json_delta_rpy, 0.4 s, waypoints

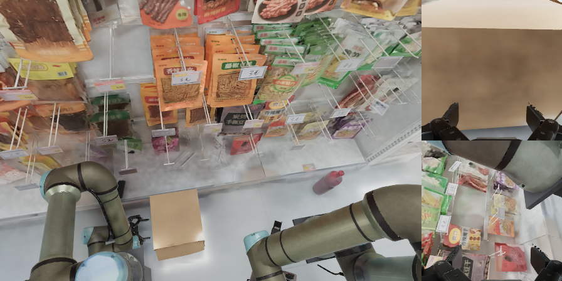R 44 -177 647, 76 -58 -29, -38 -4 -92, 88. L 229 309 114, 5 -86 -52, -100 -4 -2, 88. Camera -61 162 1539, 47 -17 -86, -19 -98 9

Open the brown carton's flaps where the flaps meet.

{"right": {"position": {"x": -6.0, "y": 4.3, "z": -5.9}, "rotation": {"roll": -1.5, "pitch": -0.1, "yaw": 0.7}}, "left": {"position": {"x": 0.5, "y": 7.5, "z": 0.8}, "rotation": {"roll": 0.0, "pitch": -0.1, "yaw": 0.0}}}
